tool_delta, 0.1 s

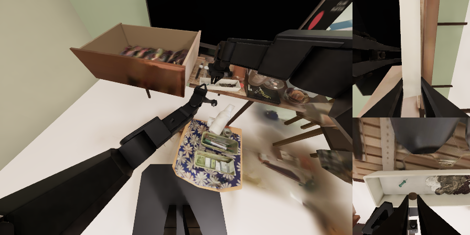R 216 390 470, 0 100 -3, 99 0 -10, 15. L 164 416 454, 46 1 89, 0 100 -1, 30. Base. Camera 437, 0 86 51, 100 0 0

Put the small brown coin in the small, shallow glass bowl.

R511520464501506501495 L505501500501501500492 B500500501
